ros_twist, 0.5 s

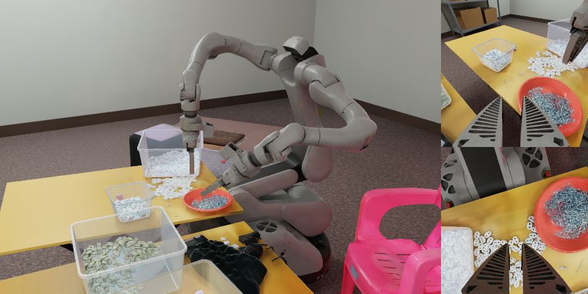R 491 27 92, 1 0 -100, 29 96 0, 24. L 517 310 125, 52 -56 -65, -73 -68 0, 39. Camera 974 1683 822, -33 -88 -34, -94 35 0

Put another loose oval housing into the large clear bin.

right_twist: {linear: {x: -0.002, y: -0.001, z: -0.093}, angular: {x: 0.00, y: 0.00, z: 0.00}}
right_gripper: {position: 0.025}
left_twist: {linear: {x: 0.000, y: 0.000, z: 0.000}, angular: {x: 0.00, y: 0.00, z: 0.00}}
left_gripper: {position: 0.040}
